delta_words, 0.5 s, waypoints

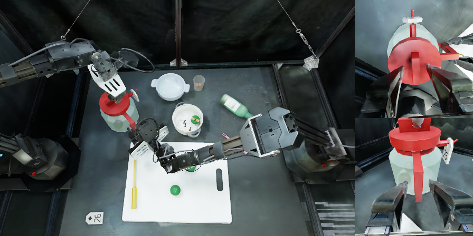R -162 734 328, -66 20 72, 74 2 67, 36. L -226 655 402, 1 100 0, 67 0 -74, 38. Camera 811, -1 90 44, 100 1 0

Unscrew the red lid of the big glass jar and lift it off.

R down 10 near 1 tipright 1 close 36 L left 3 down 4 near 3 tipleft 1 close 38
